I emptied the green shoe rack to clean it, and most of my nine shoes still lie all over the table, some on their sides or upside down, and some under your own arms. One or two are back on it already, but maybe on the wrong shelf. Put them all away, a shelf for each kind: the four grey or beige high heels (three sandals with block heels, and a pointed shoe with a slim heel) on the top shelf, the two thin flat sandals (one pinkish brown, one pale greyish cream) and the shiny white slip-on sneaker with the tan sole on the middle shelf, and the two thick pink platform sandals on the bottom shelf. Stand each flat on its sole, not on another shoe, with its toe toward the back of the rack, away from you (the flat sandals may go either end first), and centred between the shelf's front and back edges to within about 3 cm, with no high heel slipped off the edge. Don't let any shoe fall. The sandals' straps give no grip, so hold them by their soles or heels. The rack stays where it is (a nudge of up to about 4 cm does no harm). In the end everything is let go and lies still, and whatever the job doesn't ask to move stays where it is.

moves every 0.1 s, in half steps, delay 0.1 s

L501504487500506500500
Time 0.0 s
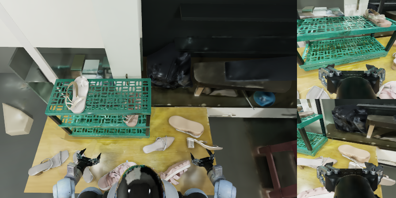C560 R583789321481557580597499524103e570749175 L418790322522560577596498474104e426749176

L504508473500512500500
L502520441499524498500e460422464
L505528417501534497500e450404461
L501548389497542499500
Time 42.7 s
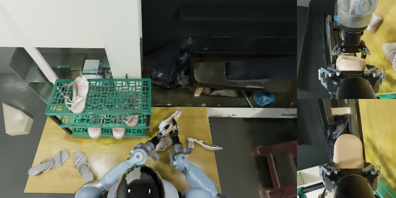C560 R545800375489521597482596477094e608764232 L539794359562534571476594476104e419783254

L517514522
L512508514e501496526
L508504509e493494526
L502502506
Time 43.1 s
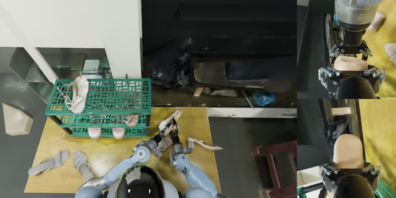C560 R545800375489521597482596477094e608764232 L543796363562534571476594476104e422783258

hold
hold
hold
L498500501500500500460
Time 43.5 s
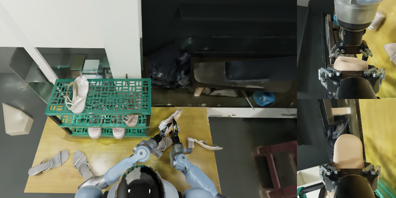C560 R545800375489521597482596477094e608764232 L543796363562534571476594476104e422783260

L497500499500500500460
L498498501500500500460
L499500503500500500460
L499500503500500500460e492496513
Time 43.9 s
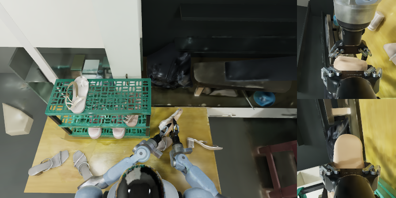C560 R545800375489521597482596477094e608764232 L543796363562534571476594476094e421783260

L499500503500500500460e492496513
hold
hold
hold
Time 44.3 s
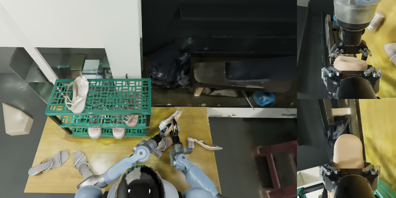C560 R546800375489521597482596477094e608764232 L543796363562534571476594476093e420782261

R496500501
hold
R496502498
R496502498
R496502498
R496502498
R496502498
R496502498
R496502498500500500514
R496502498500500500510 L500500500
R496502498500500500508
hold
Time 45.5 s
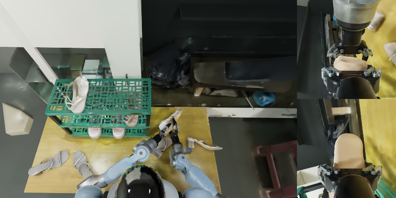C560 R544799375489521597482596477101e608765231 L543796363562535571475594475093e420782262

R507500493e491504482 L502496499
R507498486e491502472 L502496499e490494514
R508494461 L492496484503506501490e469488508
R510488443 L480496470507512503490
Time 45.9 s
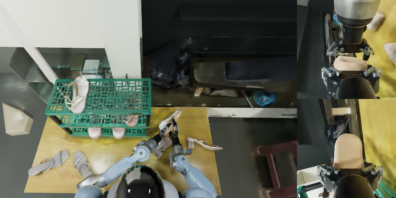C560 R545799372489521597482596477102e607764228 L542796363562534570475594476093e418781262

R515486425497496495500 L457498440508522504490
R518482416494494492500e529442428 L442496413509530506490
R524484421491484479500e551414447 L420492397511534509490
R527492429483474468500 L409484392513536508490
